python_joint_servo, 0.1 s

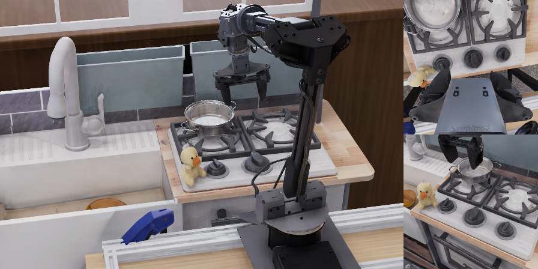R joints 9 -8 25 -10 69 20, 259 21 152, 9 -15 -98, -11 -98 14, 53. Camera -904 301 830, 83 -14 -54, -17 -99 0
arm.servo_j([0.160, -0.139, 0.438, -0.183, 1.198, 0.340])
arm.gripper.move(0.053)

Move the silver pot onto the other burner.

arm.servo_j([0.095, -0.010, 0.347, -0.105, 1.164, 0.335])
arm.gripper.move(0.040)
